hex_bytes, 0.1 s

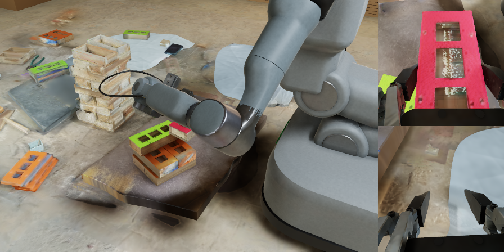R 328 866 1533, -61 74 28, 27 -14 95, 54. L 14 709 1057, 44 70 56, 78 0 -62, 81. Camera 927, 0 57 82, 100 0 0

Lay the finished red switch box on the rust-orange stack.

8008008008008008007A87AC7EC7BC7EF7E880A9AE
